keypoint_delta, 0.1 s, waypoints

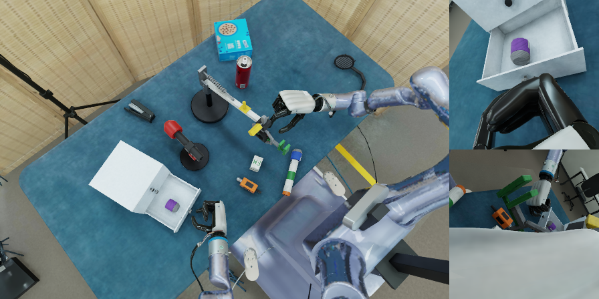R 163 736 299, -44 42 -80, -71 -70 2, 53, tips -27 88 122, -43 128 141, -31 76 72, -48 78 65, -63 79 55. L -99 883 42, -80 59 7, 43 50 75, 21, tips 9 95 111, 30 113 138, 29 79 84, 44 75 72, 59 76 62. Camera 920, 0 96 30, 100 0 0

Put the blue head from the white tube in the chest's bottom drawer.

R494477489515549543504532503t500500500i500502500 L500500501502503503497496493t500500499i500499500m500500500
